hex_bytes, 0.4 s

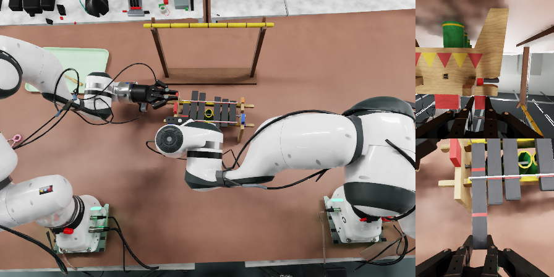R -114 905 307, -2 96 27, 100 4 -6, 27. L -151 890 529, 100 0 -7, 7 1 100, 20. Camera 1039, -2 93 36, 100 2 0

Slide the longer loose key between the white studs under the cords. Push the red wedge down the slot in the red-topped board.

82C7FB7FF800800800FFE800800800800800800FFE
